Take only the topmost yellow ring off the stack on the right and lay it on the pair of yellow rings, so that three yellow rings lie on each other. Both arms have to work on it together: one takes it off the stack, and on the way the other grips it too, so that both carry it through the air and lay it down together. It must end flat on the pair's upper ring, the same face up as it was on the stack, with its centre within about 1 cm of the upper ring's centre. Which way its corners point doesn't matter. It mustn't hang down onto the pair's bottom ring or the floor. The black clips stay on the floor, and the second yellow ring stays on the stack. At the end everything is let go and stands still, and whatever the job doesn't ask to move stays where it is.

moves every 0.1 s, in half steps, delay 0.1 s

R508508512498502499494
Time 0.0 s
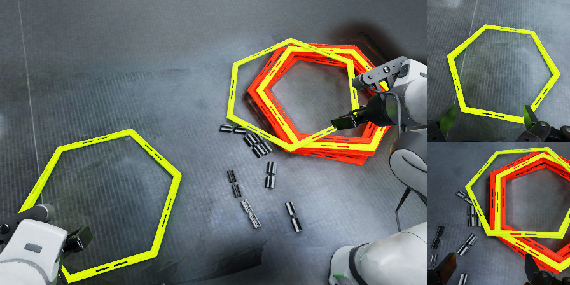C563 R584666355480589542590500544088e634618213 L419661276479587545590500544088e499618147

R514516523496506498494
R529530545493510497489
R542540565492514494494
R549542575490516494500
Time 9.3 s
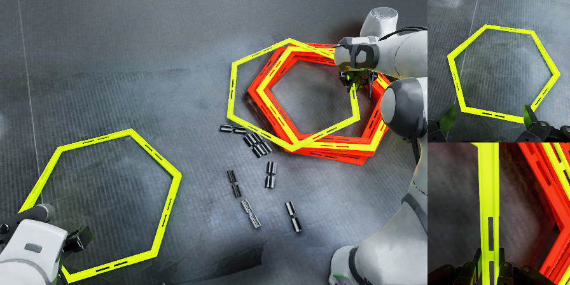C563 R635738431514599497598485488024e607615329 L419661276479587545590500544088e499618147

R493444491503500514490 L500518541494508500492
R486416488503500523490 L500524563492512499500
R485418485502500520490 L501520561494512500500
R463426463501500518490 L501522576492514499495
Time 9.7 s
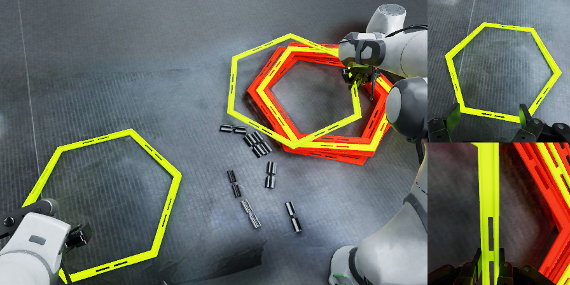C563 R635732432508600500599492489024e609613326 L419665281480588543591500541079e496613151

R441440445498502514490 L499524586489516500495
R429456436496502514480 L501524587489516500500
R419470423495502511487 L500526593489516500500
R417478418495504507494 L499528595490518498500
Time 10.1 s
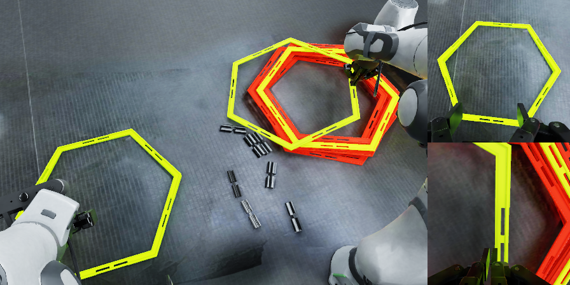C563 R628725429502600502599499489000e610608321 L419669290483590539593502536074e489605159

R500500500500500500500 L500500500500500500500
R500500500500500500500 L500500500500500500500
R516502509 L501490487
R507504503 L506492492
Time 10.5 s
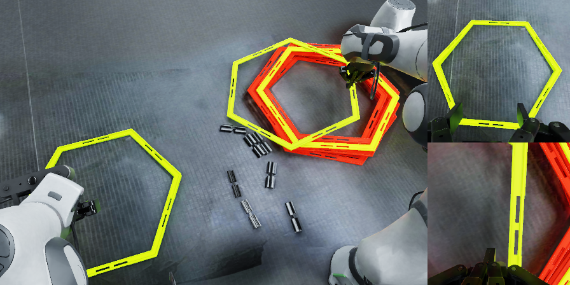C563 R625725426501600502600500490001e609606318 L418671294483591538594503534074e486601164

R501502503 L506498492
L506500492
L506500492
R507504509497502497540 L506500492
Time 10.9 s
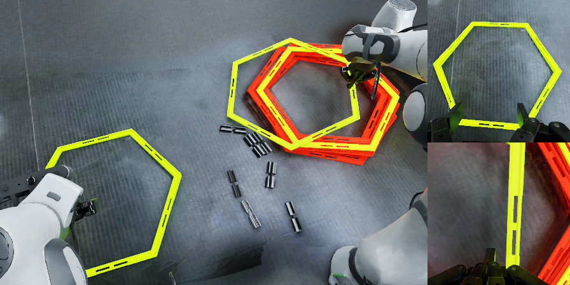C563 R625725426501600502600500490001e609606318 L418671294483591538594503534074e486601164

R514504514496502494540 L506498492
R532508526494502484540 L505498493
R549510538490504476534 L504498495
R554524536489504474526 L502500496
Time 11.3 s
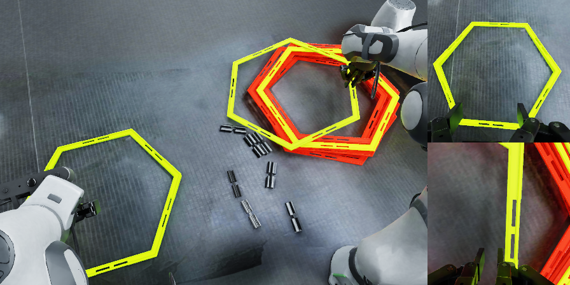C563 R627725428502600502600498491025e609607320 L418671293483591539594503534074e487602163

R552534532490506476517
R537546520492506482508
R528546510493506486500
R519538506494506489500
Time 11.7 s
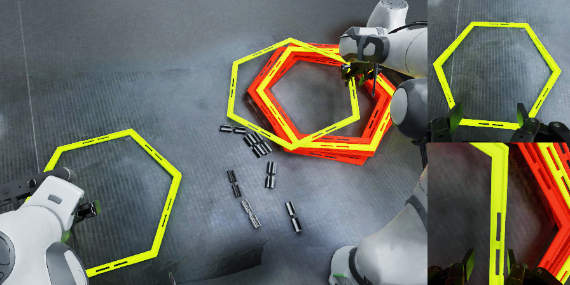C563 R633732432510600498599490491047e608612326 L418671293483591539594503534074e487602163

R517530507498504490500
R514522508499504491500
R515518506499504491500
R516516504499504491500
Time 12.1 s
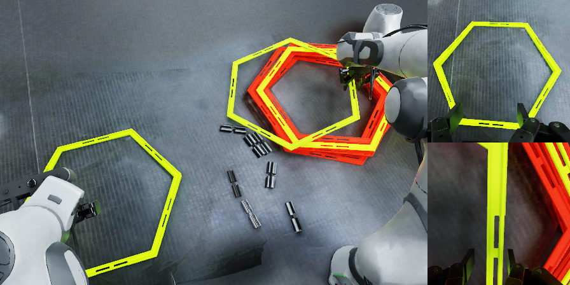C563 R633736432511599497599489491047e608615328 L418671293483591538594503534074e487602163

R516512504499504493500
R513512505499504493495
R513514505500504494495
R513512505500504494500
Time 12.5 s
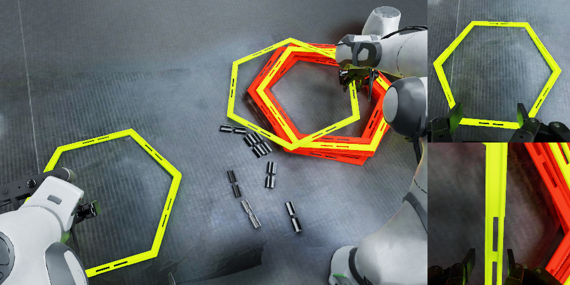C563 R634739432511599497599489491042e608616329 L418671293483591538594503534074e487602163

R513508505500504494493
R512504503500504494493
R512500503500506494494
R510498502500506494500
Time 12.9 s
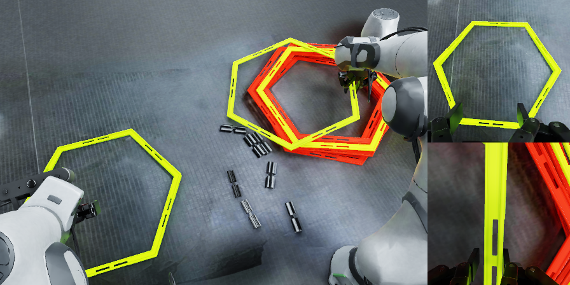C563 R634740432511599498599489491034e608617330 L418671293483591538594503534074e487602163

R510498502499506493500
R510498502499504493500
R510498502499504493500
R510498502499504493500
R510498502499504493500
R510498502499504493500
R508498501498504495466
R504500500500502496466
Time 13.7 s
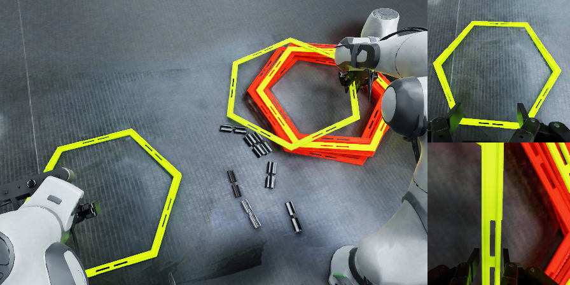C563 R635740432513599498599487489031e608617330 L419671293483591538594503534074e487602163

R503500499499502497469
R501500498499502497476
R501500498498502499476
R501500498498502499476
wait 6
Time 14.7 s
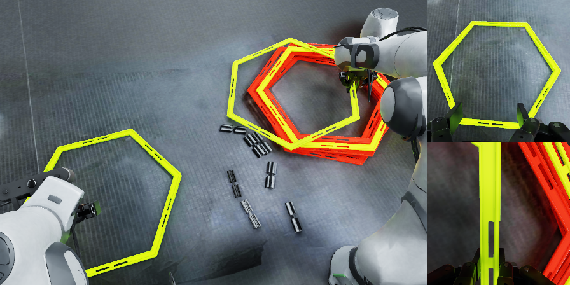C563 R635740432513599497598487489024e608617330 L419671293483591538594503534074e487602163

hold
hold
hold
hold
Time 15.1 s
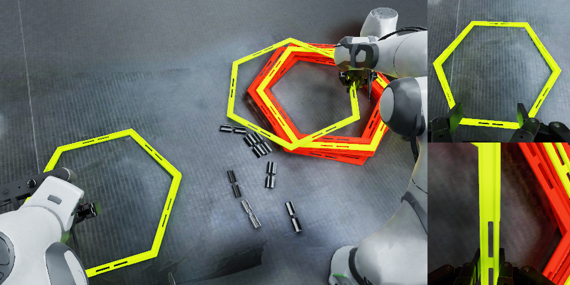C563 R635740432514599497598486488024e608617330 L419671293483591538594503534074e487602163

hold
R501494498
R501490498501500503490
R499474497501500507490
R496460498504498512490
R492444499503498519490
R486432496505498524490
R481430494506496526490
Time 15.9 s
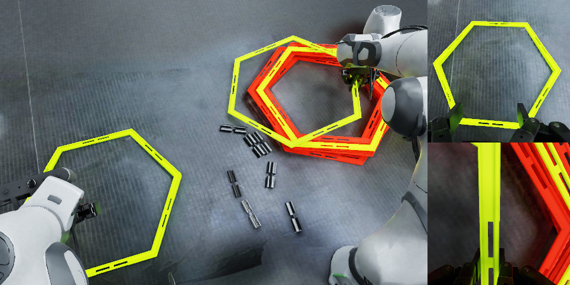C563 R637737433512599497598487486024e609617330 L419671293483591538594503534074e487602163

R476432494506492526490
R474450494504492521490
R474466494504492517490
R476478494503492514490
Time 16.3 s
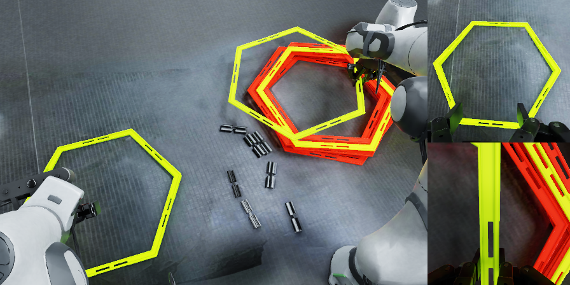C563 R637730433506600498599494485024e611614327 L419671293483591538594503534074e487602163

R476484496504492512490
R478484495504492512490
R478484495504492512490
R480484496504492512490
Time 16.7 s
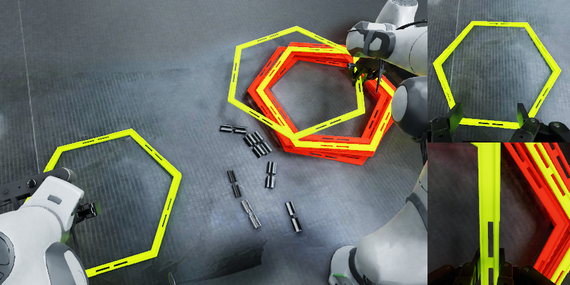C563 R636730433505600498599494485024e611614327 L419671293483591538594503534074e487602163

R480484496504492512490
R480484496504492512490
R480484496504492512490
R480484496504492512490
R484484496504492510490
R490486494503494508490
R493492491
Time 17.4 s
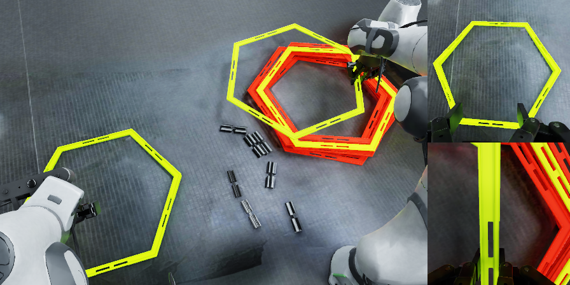C563 R635728433501600499599499487024e612613326 L419671293483591538594503534074e487602163

R493498491
R493500491
R495502491
R497502492
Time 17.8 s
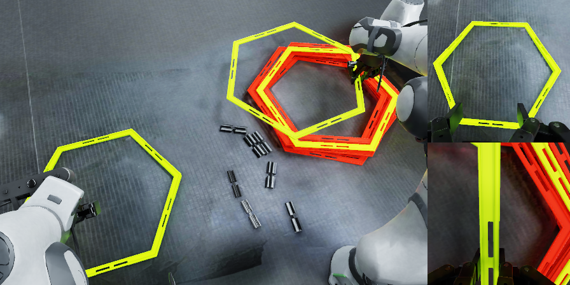C563 R634728433500600500599500488024e612612326 L419671293483591538594503534074e487602163

R497500492
R497500492
R497500492
R497500492
R497500492
R497500492
R498500495
hold
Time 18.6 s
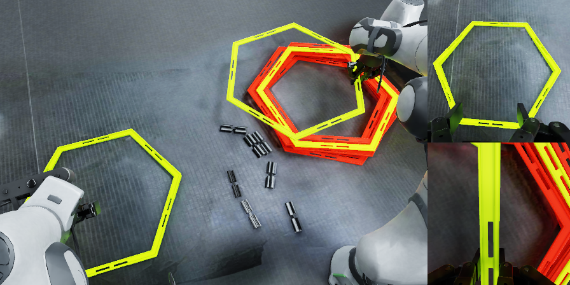C563 R634728432500600499599500488024e612612325 L419671293483591538594503534074e487602163

hold
hold
hold
hold
R491500496 L501504507498502499472
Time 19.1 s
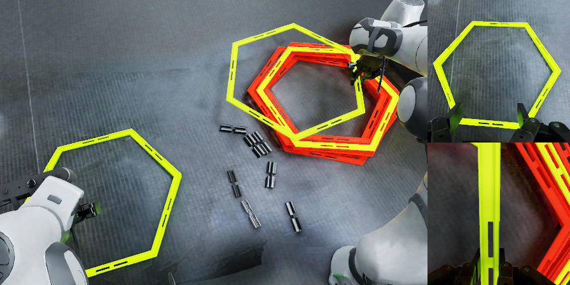C563 R634728432499600499599500488024e612612325 L419671293483591538594503534074e487602163

R483500489 L500506515498502499472
R462500476 L501516535496506500475
R446500462501502498490 L499522554494510500486
R431500452 L499530571492514499500
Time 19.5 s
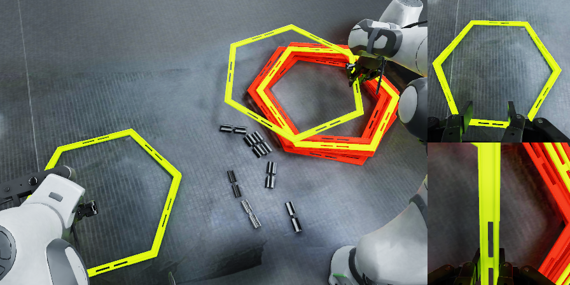C563 R631728430499600499599501489024e611610324 L419672294484591537594503534048e486600165

R422500444502508496490 L498532584492516499500
R421498441502508494490 L497534590492516499500
R424496438502508494490 L498534594492516499500
R427496435502508494490 L498534594494518500500
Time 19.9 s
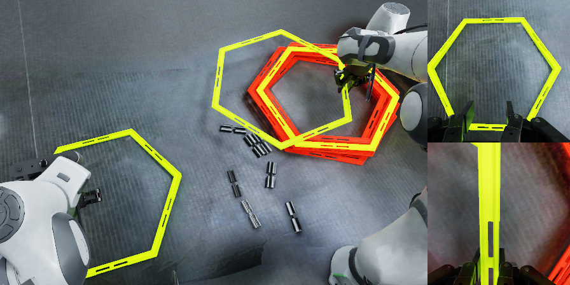C563 R617728421497600498599502488024e608606317 L419677304487594532596504527046e480595177

R431496437502508494490 L496532594494518500500
R453496452503506493490 L497524575496514498500
R454496455503506493490 L496524572496514498500
R450496453503506493490 L497524575496514500500
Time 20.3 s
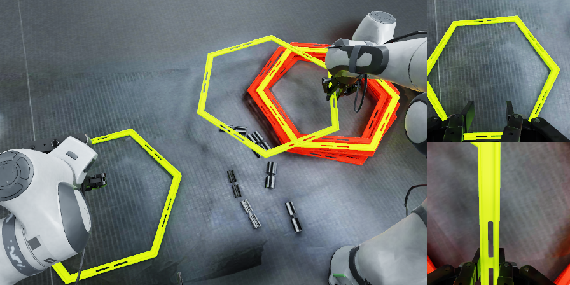C563 R606729413497600498599503487024e605601311 L418681314490595528598504521046e474591189

R441496449503508493490 L497526579496516500500
R453494461503506493490 L498522568496512500500
R450494460505506493490 L497526570496514500500
R448494459505506493490 L496526572496514500500
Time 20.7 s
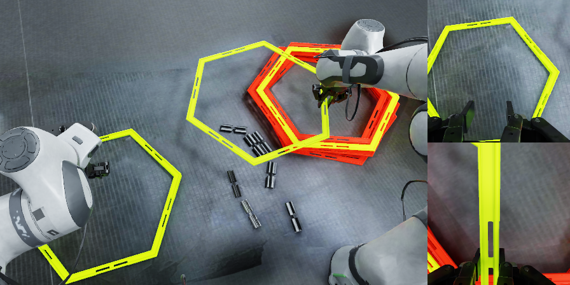C563 R597729405497600497599502486024e604599306 L418684322491596526599505516046e470590199

R439494453505506493490 L498528577494516500500
R453494463505506493490 L497524564494512500500
R448494463505506493490 L499526565494514500500
R447494461504506495490 L498526566492514499500
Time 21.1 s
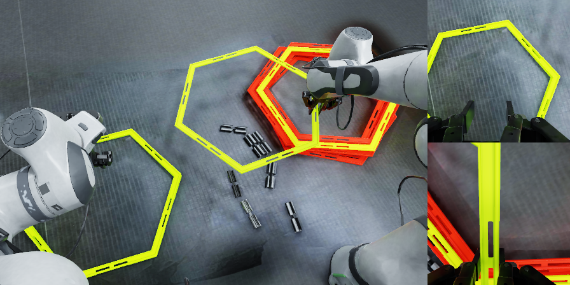C563 R587729398497600497599502485024e603597301 L418688331493597523599505511046e466590209

R440494458504508495490 L499528571492516499500
R453494467504506495490 L499522560492512499500
R449494466505506493490 L498526562492514499500
R446494464507506494490 L498526566492514499500
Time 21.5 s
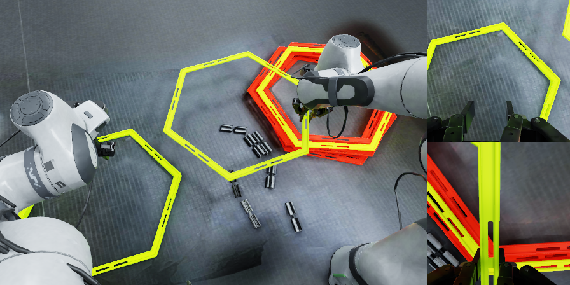C563 R579729391497600496599502483024e602595297 L418691338494598520600504506046e463592218

R437494459507508494490 L498528573492516499500
R448494470506506496490 L497524559492512499500
R446492469506506496490 L498526562491512501500
R444492468506506496490 L496526566491514501500
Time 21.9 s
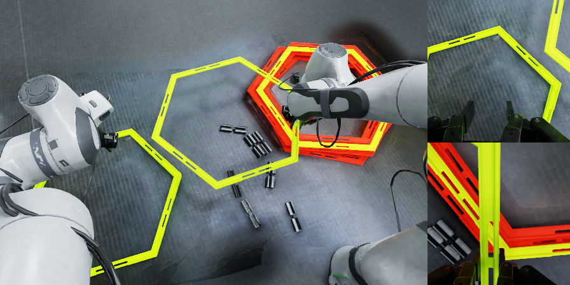C563 R568729383498600496598501482024e601594293 L418695347497599516600503500046e460595229

R436492462506508496490 L496528572491516501500
R447494471506506496490 L495522559493514501500
R443494470506506496490 L494526562491514501500
R441494469506506496490 L493526564491514501500
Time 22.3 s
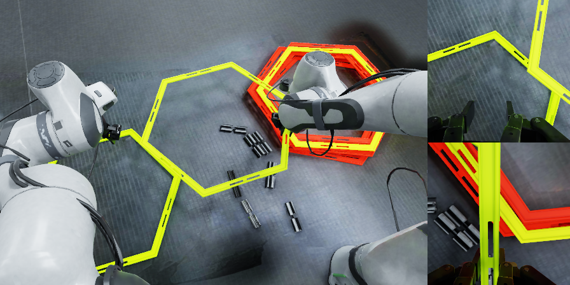C563 R559729376498600496598501481024e600593290 L418699356498599513600502494046e458600238

R433494463506508496490 L494528571491514501500
R446492473506506496490 L494524560493512501500
R442492472506506496490 L493526564493514501500
R439492470507506499490 L492528566490514502500
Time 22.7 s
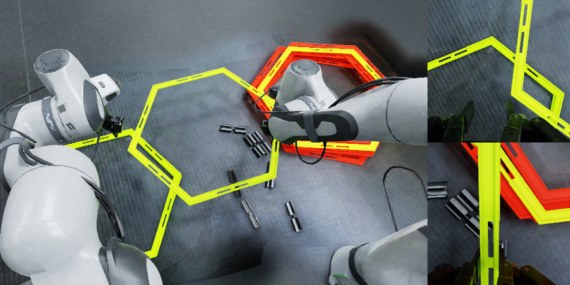C563 R551729369499600496598501480024e599593288 L418702363500600509599501490046e455605246

R433494468507506499490 L490528570490516502500
R444494474507506499490 L492524562492514503500
R446494478505506498490 L491524559492512503500
R454492485505506498490 L489520552494512504500
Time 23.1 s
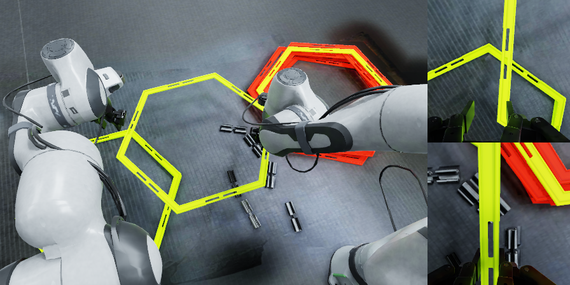C563 R541729362499600496598500479024e597592286 L418706371502600505599499484046e453613255

R457492489505506498490 L487516547493510506500
R463492491505506498490 L488514540495510507500
R467492495507506499490 L488512534495508507500
R472492499507506499490 L488512528495508507500
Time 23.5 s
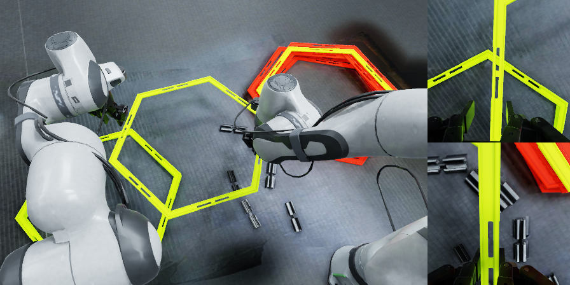C563 R536729358499600496598500478024e596592285 L418708377503600503598498481046e451619261

R475494503507506499490 L488510523495508507500
R477494503507506499490 L489508521497508507500
R476494505507504499490 L489508521497508507500
R476494505505504498490 L490508520497508507500
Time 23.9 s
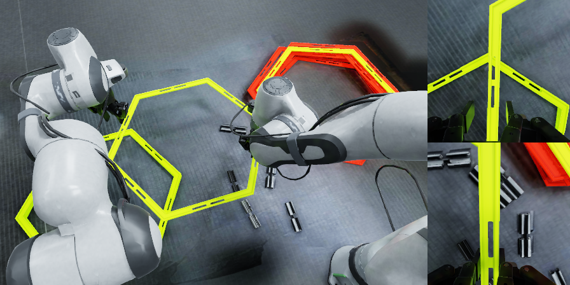C563 R534729356499600496597500477024e596592285 L418709379503600502598497480046e451623264

R480494507505504498490 L489506515497506507500
R485494511504504500490 L489506511497506507500
R488494514504504500490 L491504507497506507500
R489494515504504500490 L491504505499506508500
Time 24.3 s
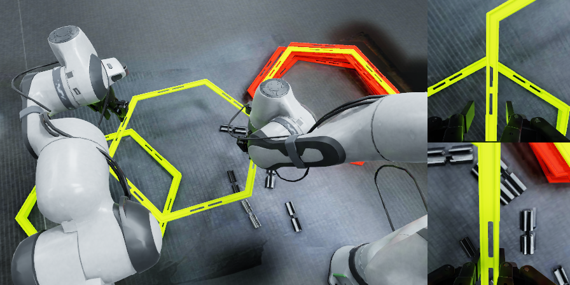C563 R533729355499600496597500477024e596592285 L418709381504600501598497479046e450625266

R489494515504504500490 L490502502499504508500
R489494515504504500490 L491502501499504508500
R489494515504504500490 L491502501499504508500
R489494515504504500490 L491502501499504508500
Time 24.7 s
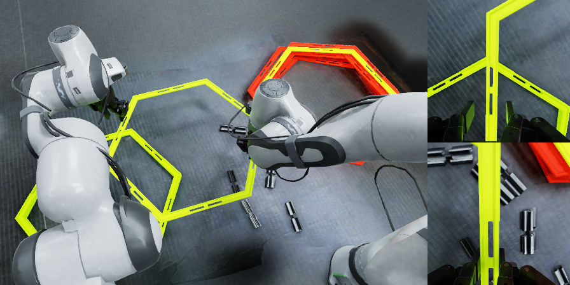C563 R532729355499600496597500477024e596592285 L418709381504600501598497479046e450626266

R492494514 L491502501499504508500
R495496511 L491502501499504508500
R498498510 L493502501499504508500
R499500508 L493502501500504506500
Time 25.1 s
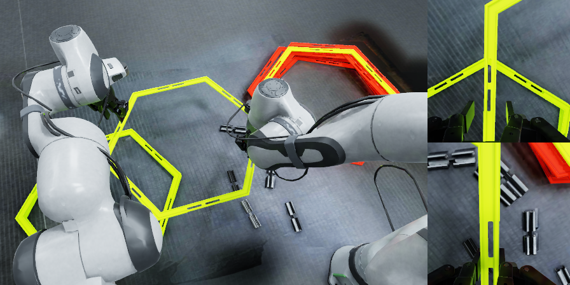C563 R531729356499600498597501476024e596592285 L417710381502600501597498478046e450626266

R499500508 L495502502
R498502506 L493502501
R498502504 L493502501
R499504502 L493502501
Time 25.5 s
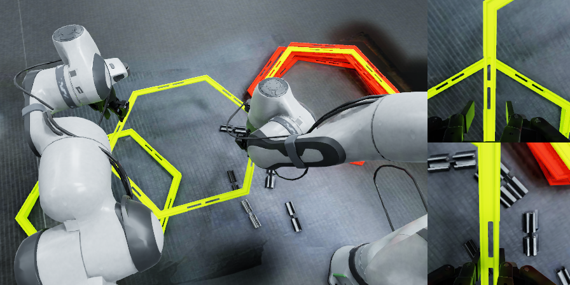C563 R531728356499600498597501475024e596592285 L418710381501600500597499477046e451626266

R499504502 L493502501
R499504502 L495502502
R501504503 L497502503
R501504503 L498500504
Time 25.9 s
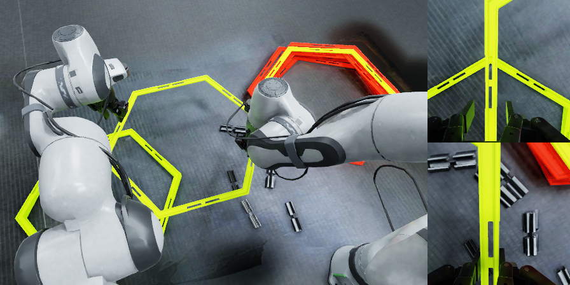C563 R531728356499600498597501475024e596592285 L417710381500600500597500476046e451626266

R499504502
R499504502
R499504502
R499504502
R499504502
R499504502
R499504502 L502510505
R499504502 L502520510
L506542516499500497500
